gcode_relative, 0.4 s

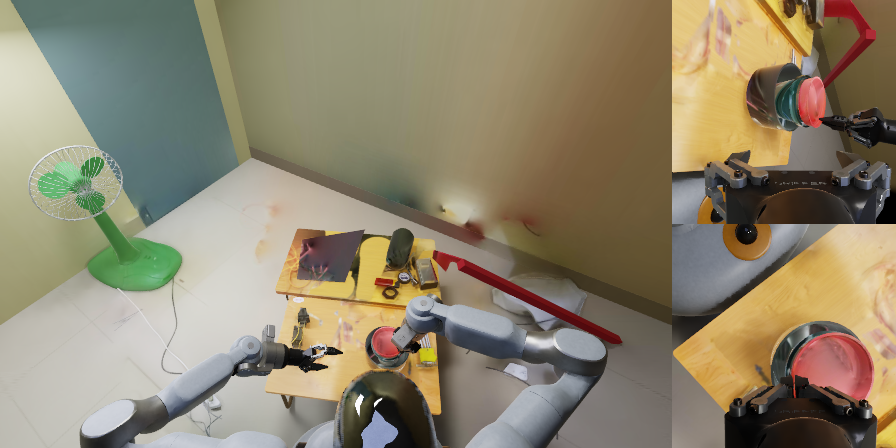R 407 -127 156, 9 10 -99, 70 70 13, 3. L 358 89 194, 16 -85 -50, 8 -49 87, 101. Camera -128 44 1321, 70 3 -72, 2 -100 -3

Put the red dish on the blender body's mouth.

T1 G91 G1 X0.1 Y-0.3 Z-7.4 A0.0 B0.0 C0.0 S0.0
T2 G91 G1 X0.0 Y0.0 Z0.0 A0.0 B0.0 C0.0 S101.8
